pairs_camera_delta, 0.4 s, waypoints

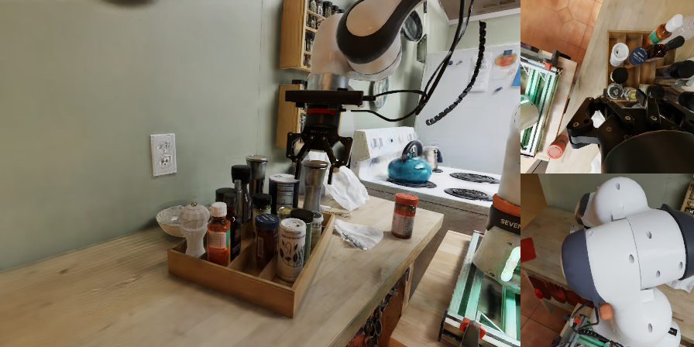R 117 13 572, -14 99 2, -91 -14 40, 68. Camera 327, 3 -97 -24

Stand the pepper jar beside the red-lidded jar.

position x=-21 y=+25 z=-15 rotation rx=-1.4 ry=+3.8 rz=+1.0 grip=+1
